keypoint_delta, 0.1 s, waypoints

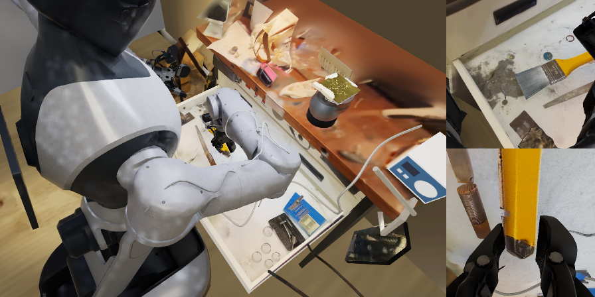R 8 881 609, 0 100 -1, 93 1 37, 32. L -129 738 819, 94 34 -3, -3 0 -100, 120. Camera 933, 0 82 57, 100 0 0

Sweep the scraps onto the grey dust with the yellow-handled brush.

R563485447537499500477499478 L500500500499500495500501504
